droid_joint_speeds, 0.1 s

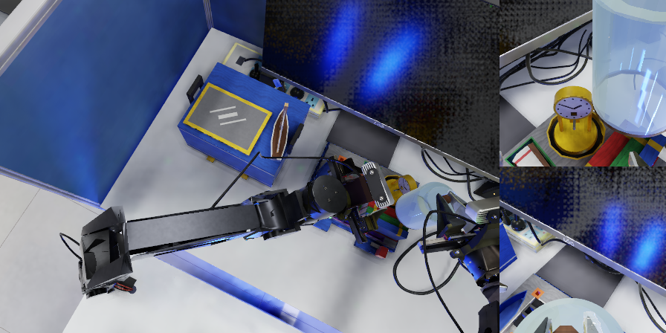R joints -7 76 66 -18 -39 -19, 409 -253 270, 76 52 -39, 56 -83 -2, 15. L joints -50 116 88 8 -1 3, 400 -157 186, 61 -70 -37, -76 -65 -1, 69. Camera 176 10 828, 25 12 -96, 42 -91 0

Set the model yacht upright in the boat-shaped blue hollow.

[0.13, 0.59, 0.35, 0.30, 0.08, 0.06, 1.00, 0.00, 0.00, 0.00, 0.00, 0.00, 0.00, 0.19]
